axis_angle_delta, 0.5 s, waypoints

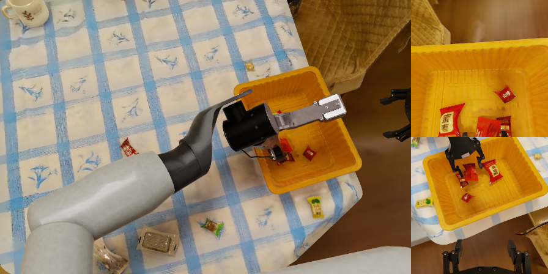R 346 -406 142, 22 60 -77, 94 -35 0, 70. L 387 -191 43, 13 -42 -90, -99 -5 -13, 54. Camera 119 53 861, 37 -10 -92, -27 -96 0

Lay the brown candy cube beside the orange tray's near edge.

right position: 0.0 0.0 0.0; rotation: -0.12 0.04 0.99 0.1; gripper: 7.0
left position: 0.4 -0.1 0.0; rotation: -0.64 -0.65 0.42 0.3; gripper: 5.6
